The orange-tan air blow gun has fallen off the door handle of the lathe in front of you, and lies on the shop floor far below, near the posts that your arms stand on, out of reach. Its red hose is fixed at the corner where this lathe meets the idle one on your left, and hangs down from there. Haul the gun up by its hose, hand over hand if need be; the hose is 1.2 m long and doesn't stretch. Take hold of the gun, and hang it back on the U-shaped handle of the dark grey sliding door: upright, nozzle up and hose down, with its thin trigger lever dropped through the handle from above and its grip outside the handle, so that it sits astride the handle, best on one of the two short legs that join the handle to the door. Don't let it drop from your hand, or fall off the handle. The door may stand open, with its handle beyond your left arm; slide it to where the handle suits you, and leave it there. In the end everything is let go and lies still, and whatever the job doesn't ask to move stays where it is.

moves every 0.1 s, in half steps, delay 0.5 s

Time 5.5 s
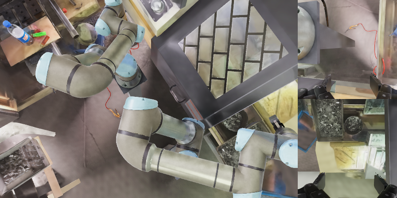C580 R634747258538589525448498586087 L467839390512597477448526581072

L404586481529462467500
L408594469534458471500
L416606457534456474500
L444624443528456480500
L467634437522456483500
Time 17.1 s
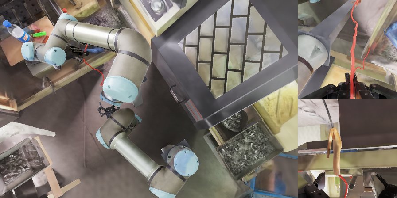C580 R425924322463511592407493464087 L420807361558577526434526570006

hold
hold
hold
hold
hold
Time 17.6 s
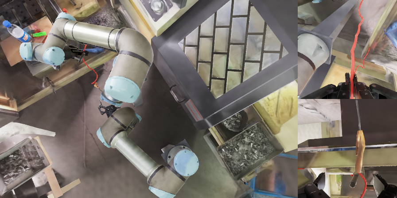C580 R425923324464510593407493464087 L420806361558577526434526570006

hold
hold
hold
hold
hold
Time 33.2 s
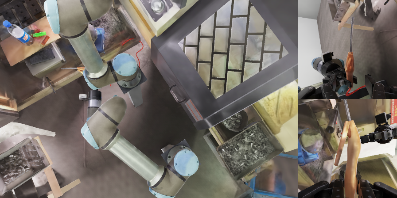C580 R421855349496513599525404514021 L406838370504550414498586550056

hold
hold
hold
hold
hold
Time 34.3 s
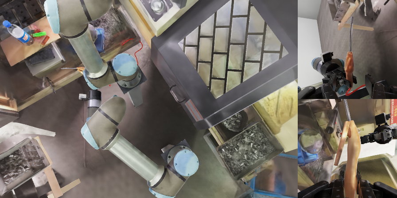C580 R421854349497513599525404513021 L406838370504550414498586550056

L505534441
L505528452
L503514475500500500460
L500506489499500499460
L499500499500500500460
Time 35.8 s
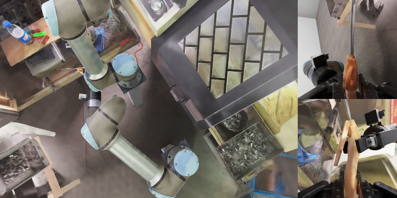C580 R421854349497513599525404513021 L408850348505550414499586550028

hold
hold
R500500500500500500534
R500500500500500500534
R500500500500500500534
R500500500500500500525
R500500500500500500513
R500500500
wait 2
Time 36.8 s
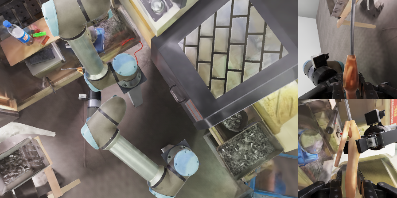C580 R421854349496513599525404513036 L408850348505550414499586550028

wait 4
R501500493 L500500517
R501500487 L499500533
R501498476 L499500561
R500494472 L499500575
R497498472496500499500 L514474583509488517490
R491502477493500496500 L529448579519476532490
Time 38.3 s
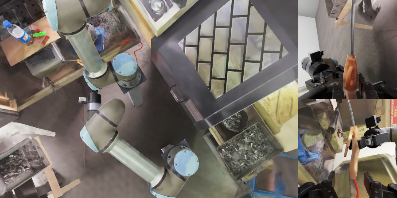C580 R421855344497514599524404515055 L408848362505553416492585553028

R520476430473502479500 L602396527519454544490
R536448429473504476500 L606396520520456539490
R546432430473506476500 L610398516520458539490
R559406440476506479500 L612400509520462534490
R566392450479508482500 L615400503520464531490
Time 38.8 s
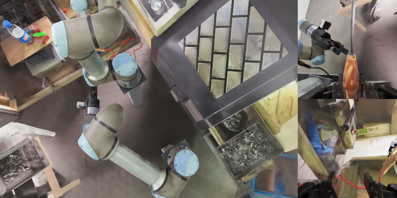C580 R421857333499530595513405530055 L424826375508571430446562557028

R573378465481510485500 L613402493523468525490
R577376475484512487500 L613402485523470522490
R582376485484512490500 L606408469520474517490
R583380489486512492500 L601412459519474513490
R589382495486514495500 L591422447516474507490
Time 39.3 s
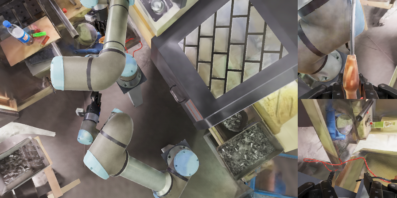C580 R430844318509548587498413549055 L447804379505583444415533541028

R590384496489514494500 L583428441513474504490
R596386496487514496500 L573442434504474501490
R599390496487514496500 L567450431500476500490
R606394495487516496500 L564466429492474500490
R607398493487516496500 L563474430489474500490
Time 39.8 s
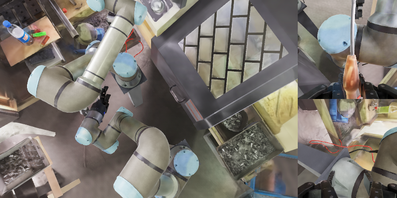C580 R448817313522558579494420560055 L471783373503591459404514524028

R609400492486516495500 L567494429480470506490
R609402492484516496500 L570506428477468509490
R612402489486518495500 L576522426473466513490
R613400487487518496500 L578526426472466514490
R616398487487520496500 L581532423470466516490
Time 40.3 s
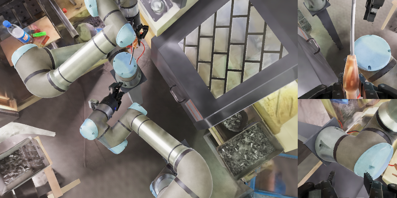C580 R470793312533564569499427568055 L487771358510592462401512504028

R617396492486522497500 L584532423469464517490
R616396493487522496500 L584528423469462515490
R613394496489522497500 L583520424468460513490
R592412498491518497500 L564504440473468507490
R572430501493516499500 L549494456479476504490
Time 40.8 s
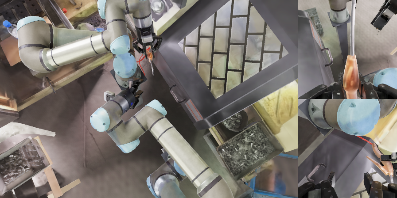C580 R495771310544570556506435576055 L503774342514584448403503477028

R535466501497508497500 L524492479489488500490
R516484501 L511500489496494501490
hold
hold
hold
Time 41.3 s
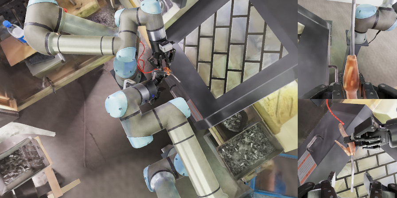C580 R519749309554573542517442580055 L521778327524573436413486452028

hold
R510512507499500501485
R519526513499500501485
R534546522499498501486
R541556526
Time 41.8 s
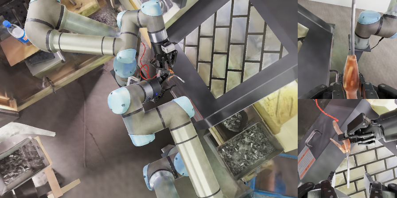C580 R522746309555573540518442580055 L523778325526571435415484449028

R543556528
R538550526500498503500
R527536518
R521528512
R509512506500500500460
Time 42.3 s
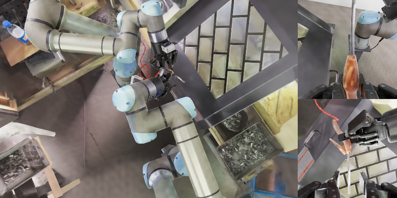C580 R526751312555574540518443580040 L523778325526571434415484449028

R506504503500500500460
R500500500500500500461
R500500500500500500476
R500500500500500500491
R500500500500500500493
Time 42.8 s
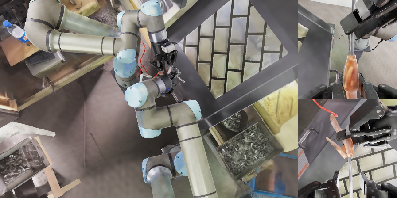C580 R533760316553574541518443580040 L523778325526571434415484449028

R500500500500500500493
R500500500500500500493
hold
hold
hold
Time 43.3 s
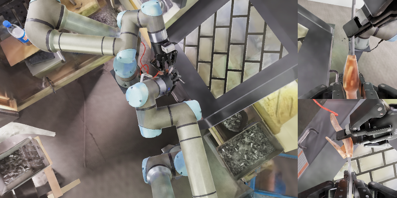C580 R534761316553574540518443580007 L523778325526571434415484449028

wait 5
L500500500500500500528
L500500500500500500528
L500500500500500500528
L500500500500500500522
L500500500500500500509
hold
hold
hold
hold
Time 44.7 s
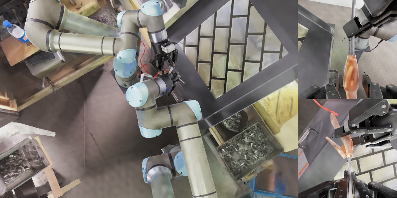C580 R534761316553574540518443580007 L523778325526571434415484449052

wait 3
L494486511
L490474524
R499504501499500499493 L484454543
R499508501497500497493 L482448550
R497528506493500490493 L479442553
R497542511491498486493 L481444551
R495572517486498475493 L484454543
R493586521484498470493 L488464533
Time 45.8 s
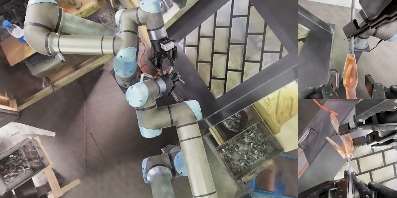C580 R534761316553574540518443580007 L522775327526571435415484450056

R490604524478498465493 L493484516
R492606526478498465493 L497492506
R493602524478498465493
R493594521481500468493
R493568516486500478493
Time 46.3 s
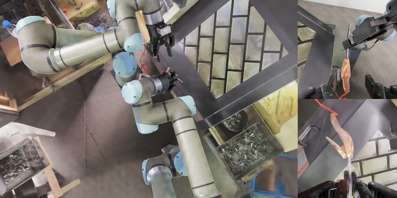C580 R533770318561571536511447584007 L518764338526571435415484449056

R496546510490500485493
R497518506496498493493
R500508503
hold
hold
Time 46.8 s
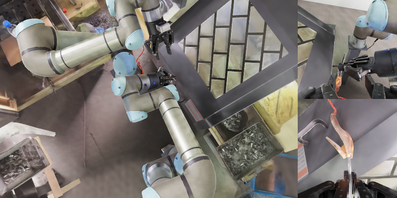C580 R531792324577557526498460592007 L517762340526571435415484449056

hold
hold
R506510500500502500493
R513520501
R516534498
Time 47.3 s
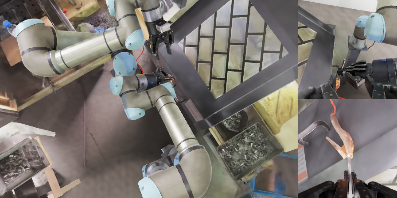C580 R531796325580554525496463593007 L517762340526571434415484449056

R514542494
R510550490
R508554489
R507552487
R507548487
R507542490
R506538491
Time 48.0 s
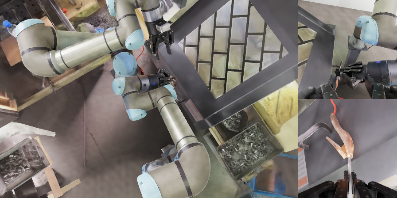C580 R533802324580554525497463593007 L517762340526571434415484449056

R506530494
R503526494
R504520496
R501518496
R501510499
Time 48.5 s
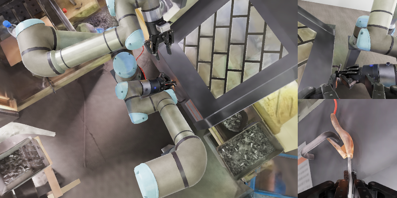C580 R535812321580554525497463593007 L517762339526571434415484449056

R500506500
hold
hold
hold
hold
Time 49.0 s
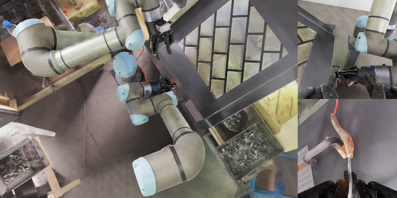C580 R536817320580554525497463593007 L517762339526571434415484449056

R500500500500500500528
R500500500500500500528
R500500500500500500528
R500500500500500500517
R500500500500500500505
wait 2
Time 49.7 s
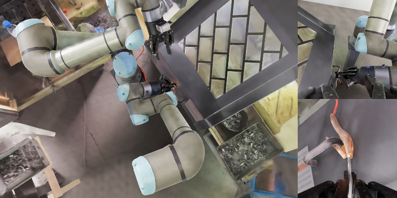C580 R536818320580554525497463593012 L517762339526571434415484449056

hold
hold
hold
hold
hold
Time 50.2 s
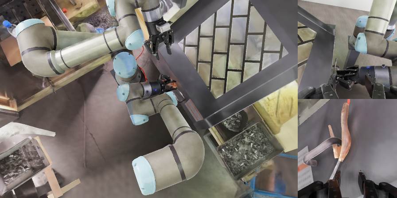C580 R536818320580554525497463593035 L517762339526571434415484449056

R487492496
R474482492
R456466479
R449456469
R447448460496488518500
R450446460492474537500
R454446458489464551500
R454446458488464552500
R463456464489470543500
R471464472492476534500
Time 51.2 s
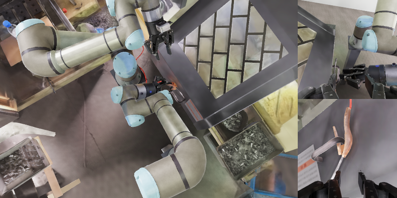C580 R528812316580555525496464593035 L517762339526571434415484449056

R486482486496488516500
R494490494499496507500
hold
hold
hold
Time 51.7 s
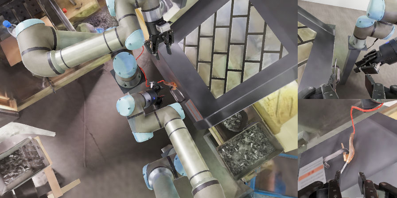C580 R519801307549580535486468594035 L517762339526571434415484449056

R489522511510506507465
R475544523521510512465
R458580534533520524466
R451594539537524528482
R448606536539530535500
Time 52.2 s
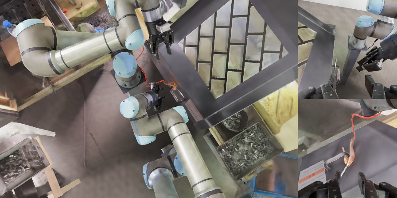C580 R517800306544583535484469594035 L517762339526571434415484449056

R451602530536530535500
R454596522534530536500
R456590519534528536500
R459584513534526539500
R462578510533526541500
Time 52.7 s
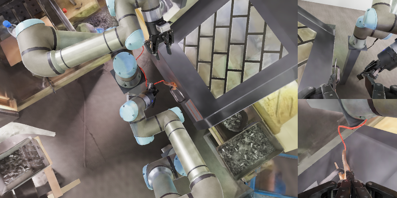C580 R510813312537580547501449586000 L517762339526571434415484449056

R466572506532526542500
R466568506530526543500
R469564503530524543500
R469562503530524546500
R475558500530522546500
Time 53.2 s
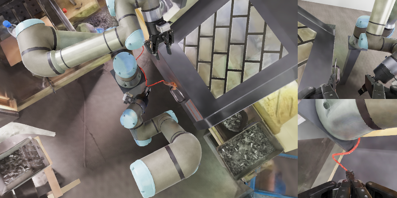C580 R500833318526574562536433565000 L517762339526571434415484449056

R476556502530522546500
R486554531517512528500
R494556561507506513500
R507546573
R509544559
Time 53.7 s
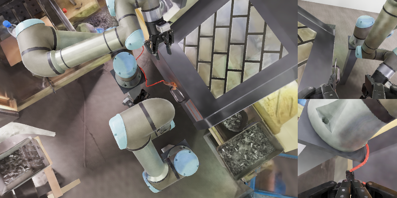C580 R492847319515564575569439538000 L517762339526571434415484449056

R527524538
R540512525
R554500516
R554500516
R548500514
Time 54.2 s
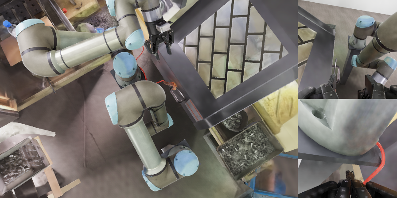C580 R490859329511558581581448527000 L517762339526571434415484449056

R535502509
R518488481
R507474456
R505448446486488483500
R508432460473476468500
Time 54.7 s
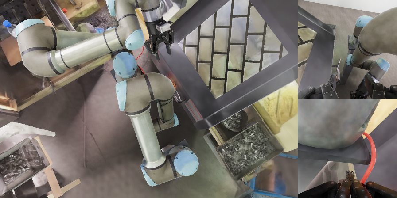C580 R500861335511558581581448527000 L517762339526571434415484449056

R514408466458462448500
R515400462454460444500
R517398460455458443500
R512428470468472461500
R511426472467470459500
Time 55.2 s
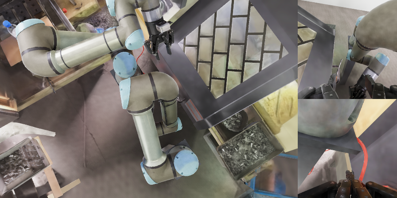C580 R503856329511562578577446532000 L517762339526571434415484449056

R507454482478482473500
R510424473468470461500
R515424467463468455500
R517396463456458445500
R515408464458462448500
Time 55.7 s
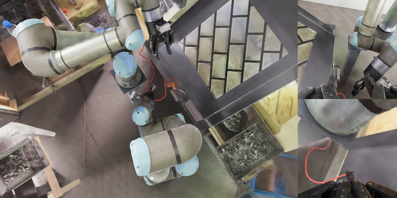C580 R507837321519578559540439568000 L517762339526571434415484449056

R511430472468470461500
R507444479476478471500
R506474489489490486500
R501486496494496494500
hold
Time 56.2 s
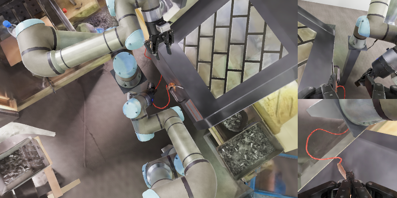C580 R510820314534584542502454589000 L517762339526571434415484449056

hold
hold
hold
R501498501500500500540
R501500501500500500540
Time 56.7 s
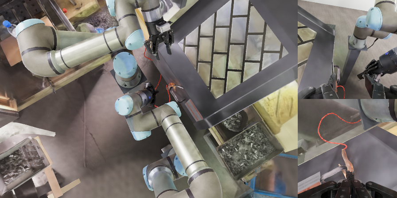C580 R511811310543583535484468594000 L517762339526571434415484449056

R500500500500500500540
R500500500500500500540
R500502500500500500540
R500500500500500500532
R500500500500500500520
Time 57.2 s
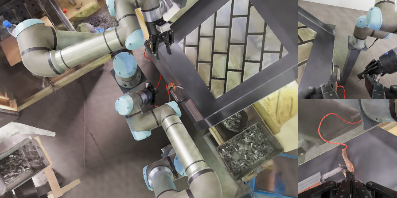C580 R511811310543583535484469594007 L517762339526571434415484449056

R501502499500500500508
R500500500
hold
hold
hold
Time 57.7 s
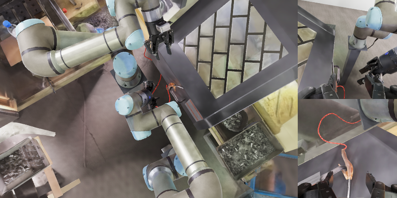C580 R511811310543583535484468594066 L517762339526571434415484449056

hold
hold
hold
hold
hold
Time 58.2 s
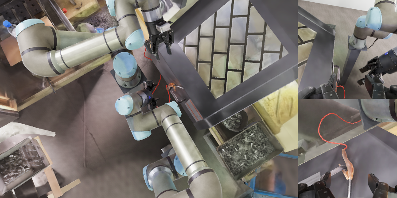C580 R511811310543583535484468594070 L517762339526571434415484449056

hold
hold
hold
hold
hold
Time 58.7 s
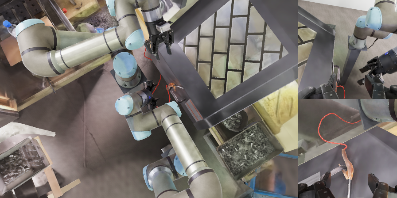C580 R511811310543583535484468593070 L517762339526571434415484449056

hold
hold
hold
hold
hold
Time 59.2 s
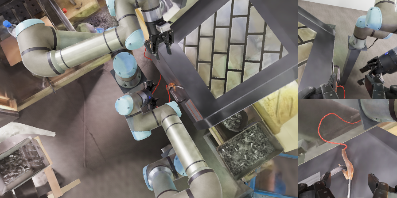C580 R511811310543583535484468593070 L517762339526571434415484449056

done
